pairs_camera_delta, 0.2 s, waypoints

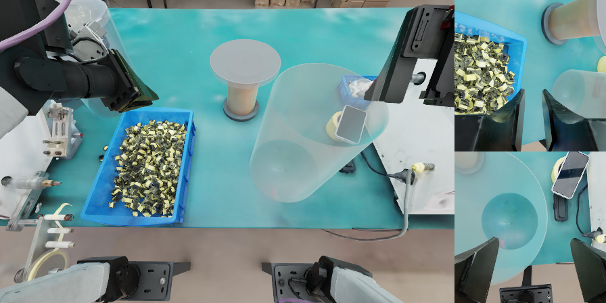R 271 -89 286, 8 -30 95, 99 10 -6, 87. L -184 -128 436, 32 -30 90, 83 -38 -42, 21. Camera 558, -1 -49 -87

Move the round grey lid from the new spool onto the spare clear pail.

R: position x=+7 y=-18 z=-13 rotation rx=+12.3 ry=+2.9 rz=+2.2 | L: position x=+39 y=-35 z=+7 rotation rx=+6.5 ry=+13.4 rz=-7.0 grip=-1
